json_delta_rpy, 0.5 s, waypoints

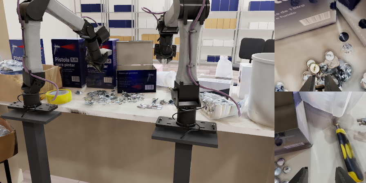R 402 -162 187, 65 14 -74, 15 -99 -6, 25. L 368 170 131, 50 1 -86, -21 -97 -13, 8. Camera -741 -349 392, 92 26 -30, 27 -96 0

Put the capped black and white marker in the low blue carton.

{"right": {"position": {"x": -56.2, "y": -49.5, "z": -43.8}, "rotation": {"roll": -3.8, "pitch": 17.8, "yaw": -4.1}, "grip": 0.37}, "left": {"position": {"x": -5.2, "y": -0.6, "z": 24.8}, "rotation": {"roll": 4.8, "pitch": 1.8, "yaw": -16.3}, "grip": 0.03}}
